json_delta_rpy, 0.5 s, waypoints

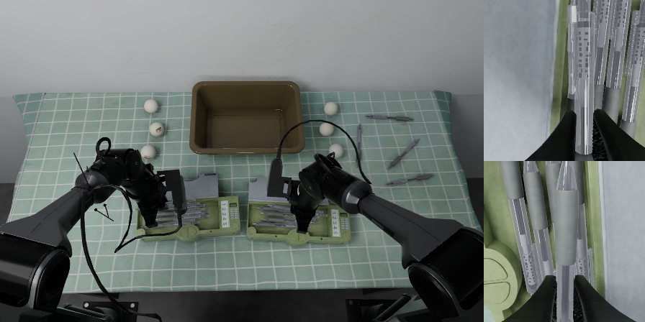R 244 -138 82, 0 0 -100, 98 -19 0, 10. L 263 187 80, 1 -19 -98, -99 -16 2, 10. Camera 4 12 871, 42 -2 -91, -2 -100 1

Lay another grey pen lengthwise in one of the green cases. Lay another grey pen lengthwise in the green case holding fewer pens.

{"right": {"position": {"x": -2.1, "y": 26.7, "z": -11.3}, "rotation": {"roll": -0.9, "pitch": 0.5, "yaw": 5.9}, "grip": 0.00}, "left": {"position": {"x": -13.0, "y": -16.7, "z": -10.0}, "rotation": {"roll": 0.1, "pitch": -0.4, "yaw": -4.8}, "grip": 0.00}}
